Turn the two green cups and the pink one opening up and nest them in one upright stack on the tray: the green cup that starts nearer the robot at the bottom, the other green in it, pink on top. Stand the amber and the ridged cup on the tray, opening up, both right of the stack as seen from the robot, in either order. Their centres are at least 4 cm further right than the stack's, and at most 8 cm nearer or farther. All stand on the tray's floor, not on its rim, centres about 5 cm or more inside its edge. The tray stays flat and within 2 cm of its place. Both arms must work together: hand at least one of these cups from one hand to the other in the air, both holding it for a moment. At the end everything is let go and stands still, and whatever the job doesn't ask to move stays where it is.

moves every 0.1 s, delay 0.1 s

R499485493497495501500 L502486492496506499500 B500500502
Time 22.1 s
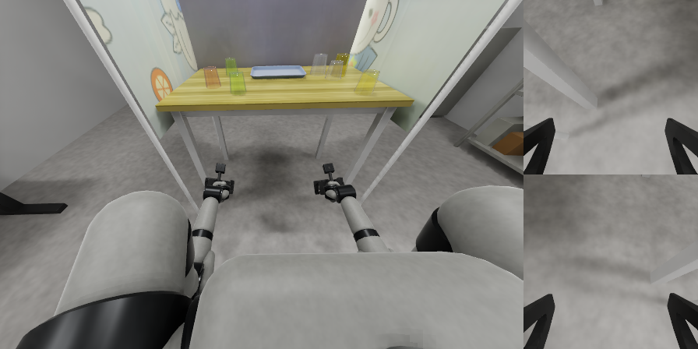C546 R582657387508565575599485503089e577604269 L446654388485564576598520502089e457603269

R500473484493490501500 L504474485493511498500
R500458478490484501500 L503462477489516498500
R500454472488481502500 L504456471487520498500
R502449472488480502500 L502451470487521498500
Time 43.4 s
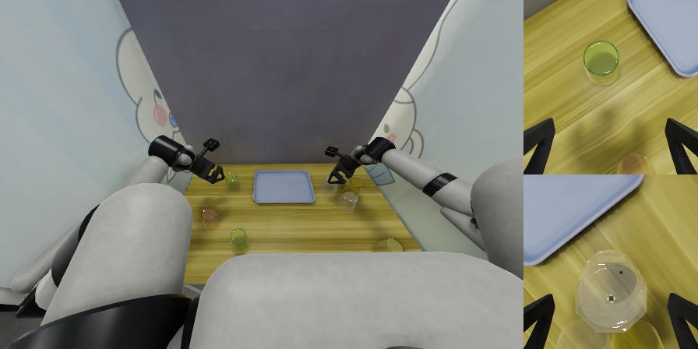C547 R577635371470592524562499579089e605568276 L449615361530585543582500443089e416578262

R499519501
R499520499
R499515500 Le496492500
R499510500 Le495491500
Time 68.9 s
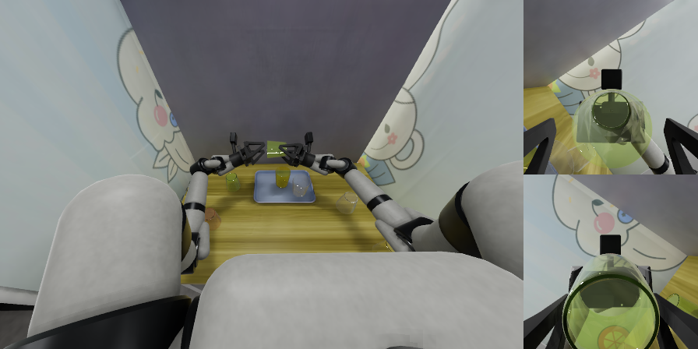C547 R514597377408478532500582557063e584589280 L501596379592478533501418443087e451597279

L514501499
L509501499
L506500499
L503500500
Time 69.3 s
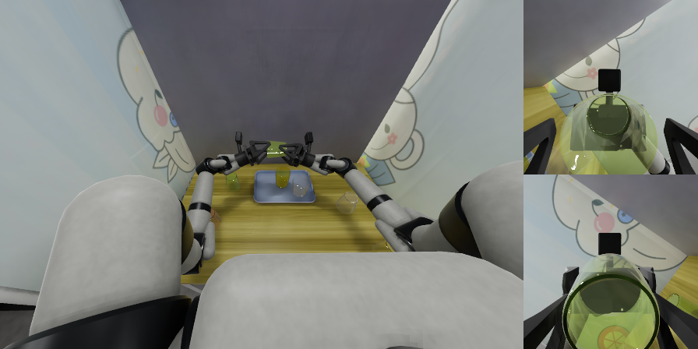C547 R514597377408478532500582557063e584589280 L506596379592478532500417444087e453598279

hold
L501500500501500500460
L501500500501500500460
L501499500501500500460
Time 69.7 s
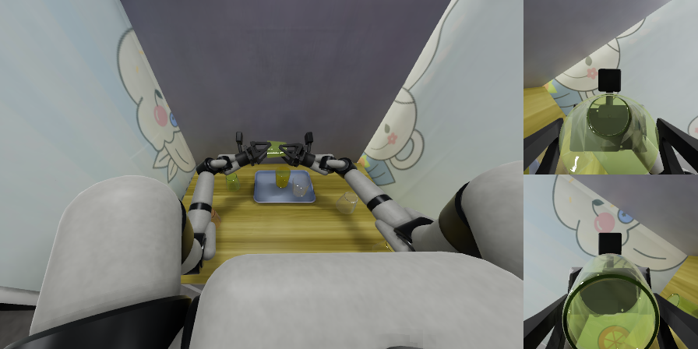C547 R514597377408478532500582557063e584589280 L506596379592478532500417444072e454598279

L501499500501500500460
L501499500501500500460
L501499500500500499460
R500500500500500500517
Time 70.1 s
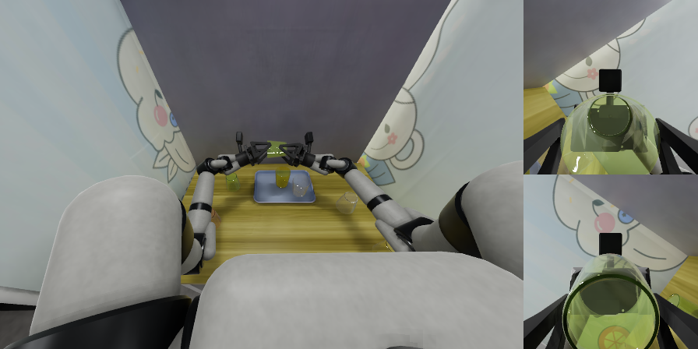C547 R514597377408478532500582557063e584589280 L506596379592478532500418443071e454598279

R500500500500500500517
R499500500500500500515
hold
hold
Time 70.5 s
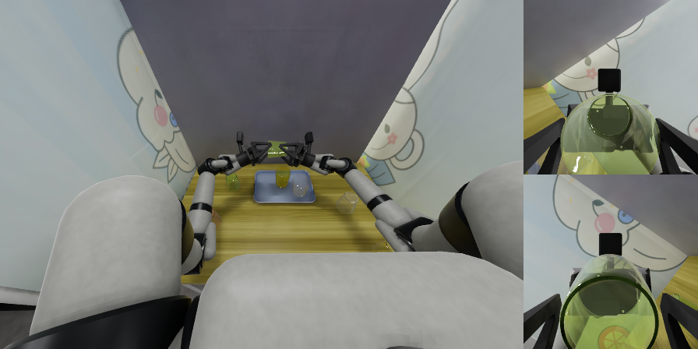C547 R514597377408478532500582557078e584589280 L507596379592477532500418443071e453598279

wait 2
R512500500 L489501498502502504490
R524500500 L479501498504503507490
R536500501500500499511 L482507498508507517490
R541503501499500499511 L492508498513511524490
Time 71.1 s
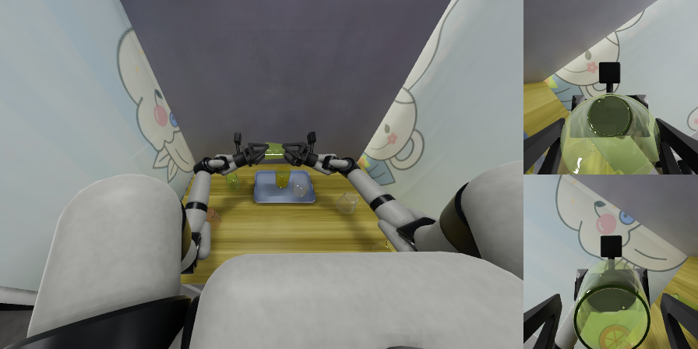C547 R519597377408477532500582558080e586588280 L503597377595482527502420440071e449595280

R533500501499500500506 L499508496515514526490
R526500502 L497509497515514526490
R514499501 L495511497515513527490
R507498501 L495510497515513526490
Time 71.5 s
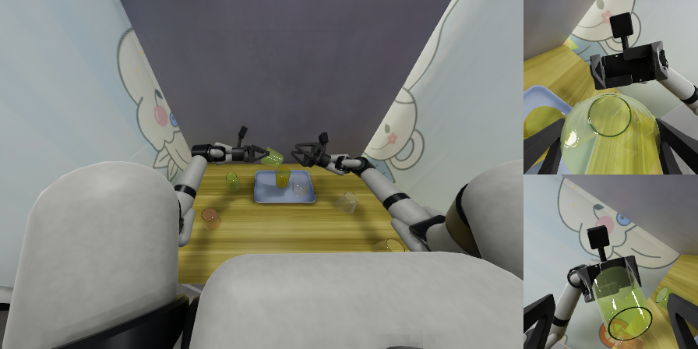C547 R530598378408478532500582557088e590586279 L503603375599514508515437424071e440584286

R502498500 L496510497515513526490
R502498500 L497509497515513526490
R502498500 L497508498515514526490
R502498500 L496508499515514526490
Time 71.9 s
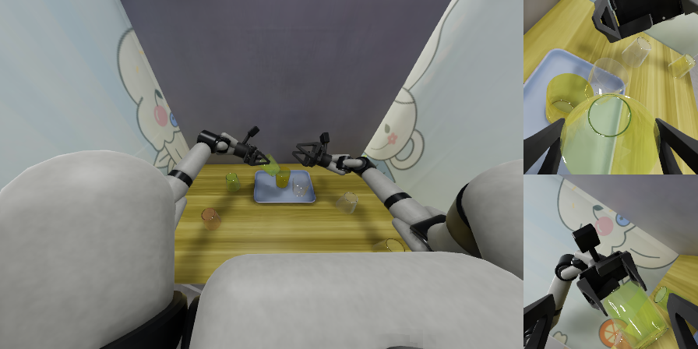C547 R530598378408478532500582557088e590585279 L503610372587549496518460410071e436574290

R502499500 L496507499515514525490
L496507500515514525490
L496513500515513524490
L497517500514512523490
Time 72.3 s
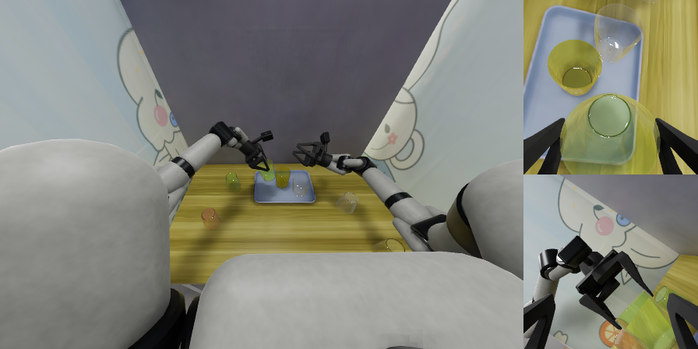C547 R531598378408478532500582557088e590585279 L503616371562578492508484402071e436566293

L497532501511508517490
L499542502508506511490
L499539502505503507490
L501531498502502505490
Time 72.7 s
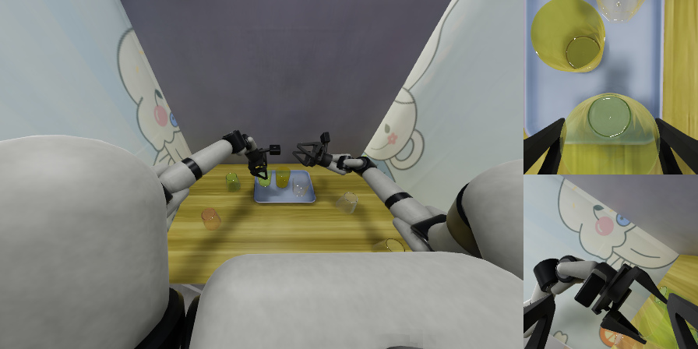C547 R531598378408478532500582557088e590585279 L501629371543590498499498400071e438565294

L501512502502501502490
L501500504
L500497504
L500497504
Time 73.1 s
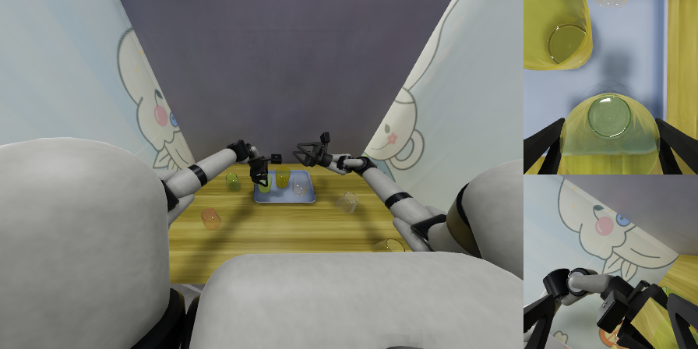C547 R531598378408478532500582557088e590585279 L502636369540592497497498400071e440568294

L499498504
L499498503
L500498502
L500498501
